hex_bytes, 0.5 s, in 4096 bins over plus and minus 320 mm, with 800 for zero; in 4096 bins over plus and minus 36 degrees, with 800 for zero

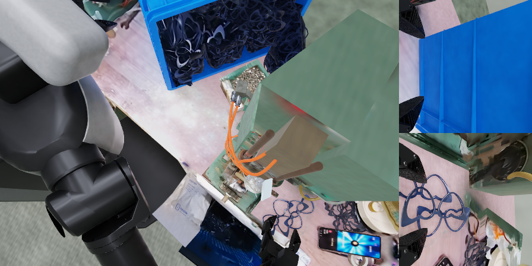R 310 1029 -75, 49 56 67, 81 0 -59, 75. L -288 804 624, 77 58 27, 34 0 -94, 92. Camera 1059, 0 97 24, 100 0 0

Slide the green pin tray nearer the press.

8038037FC7FC8047F92B8800800800800800800000
